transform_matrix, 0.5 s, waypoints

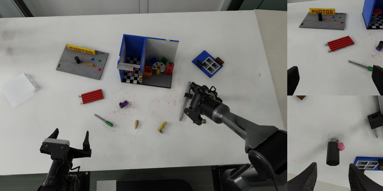R 308 -241 92, 36 -41 -84, 75 66 0, 43. L 167 279 141, 88 -7 -46, -11 -99 -6, 100. Camera 4 38 957, 35 -2 -94, -3 -100 1
right matrix: -0.554 0.749 0.363 0.308 0.625 0.662 -0.413 -0.241 -0.549 -0.002 -0.836 0.092; gripper: 0.043
left matrix: 0.454 -0.112 0.884 0.167 -0.101 -0.992 -0.073 0.279 0.885 -0.056 -0.462 0.141; gripper: 0.100

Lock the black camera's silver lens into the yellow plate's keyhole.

right matrix: -0.550 0.749 0.371 0.330 0.625 0.663 -0.413 -0.272 -0.555 0.005 -0.832 0.047
